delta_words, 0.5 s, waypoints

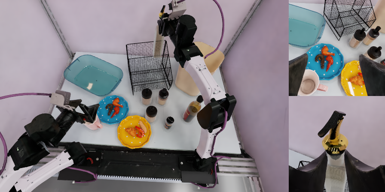R 93 426 670, -35 -11 93, 94 0 35, 27. L -222 559 298, 36 13 92, 92 -19 -33, 86. Camera 864, 2 86 51, 100 -2 0

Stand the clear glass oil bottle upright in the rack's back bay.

R right 10 up 25 away 18 tipaway 7 cw 2 tipleft 1 close 11 L right 0
